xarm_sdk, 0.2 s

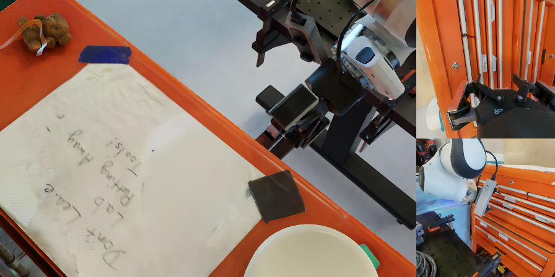R 580 95 159, 91 -5 -41, -41 2 -91, 88. Camera 871 305 874, -31 -35 -88, -75 67 0
arm.set_servo_cartesian([580.1, 94.6, 158.5, -114.0, -0.2, -93.2])
arm.set_gripper_position(850)

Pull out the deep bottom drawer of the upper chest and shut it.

arm.set_servo_cartesian([577.4, 92.9, 157.7, -114.3, -0.2, -93.1])
arm.set_gripper_position(846)
